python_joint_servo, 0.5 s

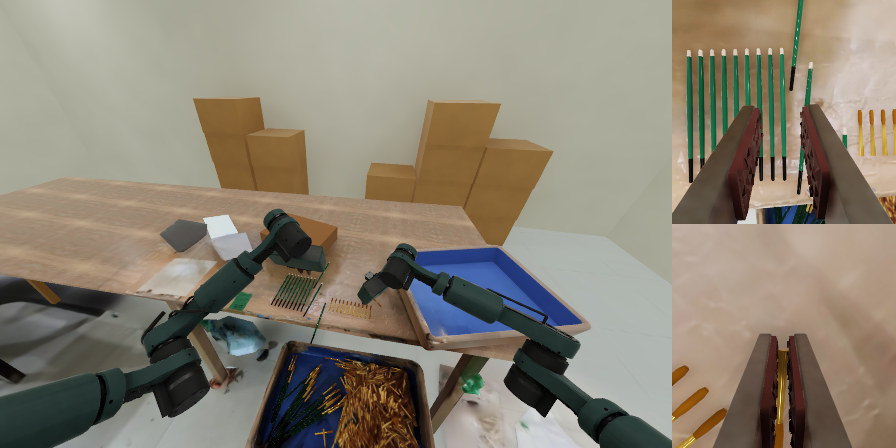R joints 162 -94 22 60 46 -79 -160, 650 -125 15, 33 16 -93, 60 -80 8, 4. L joints -139 -112 135 -76 -3 101 -37, 657 95 122, 41 -10 -91, -24 -97 0, 17. Base. Camera 154 0 611, 85 0 -53, 0 -100 0
right.servo_j([2.824, -1.633, 0.389, 1.052, 0.804, -1.372, -2.796])
right.gripper.move(0.004)
left.servo_j([-2.431, -1.947, 2.350, -1.331, -0.053, 1.756, -0.641])
left.gripper.move(0.017)
base.move(0.000, 0.000, 0.000)

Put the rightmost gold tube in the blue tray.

right.servo_j([2.885, -1.637, 0.456, 1.105, 0.786, -1.521, -2.706])
right.gripper.move(0.000)
base.move(0.000, 0.000, 0.001)
